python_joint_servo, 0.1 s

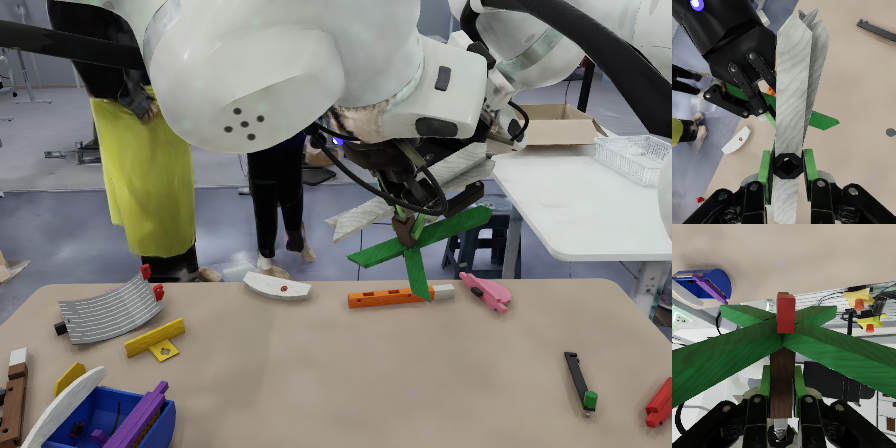R joints 40 24 -35 -76 51 64 40, 483 -98 288, -57 49 -66, -51 -84 -19, 21. L joints -31 -9 -22 -113 30 135 -6, 425 -77 354, 62 -21 -75, -73 -51 -46, 29. Camera -90 -28 567, 90 3 -44, 3 -100 -2
right.servo_j([0.693, 0.426, -0.606, -1.326, 0.889, 1.113, 0.705])
right.gripper.move(0.021)
left.servo_j([-0.547, -0.162, -0.390, -1.967, 0.516, 2.356, -0.105])
left.gripper.move(0.029)

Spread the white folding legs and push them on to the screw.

right.gripper.move(0.000)
left.servo_j([-0.546, -0.153, -0.387, -1.970, 0.523, 2.369, -0.109])
left.gripper.move(0.000)
